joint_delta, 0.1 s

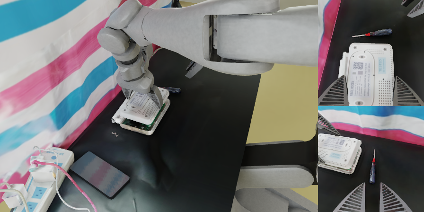R joints -51 -67 -41 -129 121 -47 -63, 508 -180 96, 51 13 -85, 24 -97 0, 29. L joints -3 22 107 -61 -43 24 -54, 608 -6 67, 3 -40 -91, -100 2 -4, 102. Camera 288 672 664, 28 -71 -64, -93 -37 0

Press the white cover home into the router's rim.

R500500500500500500500501 L516490503524505484501494
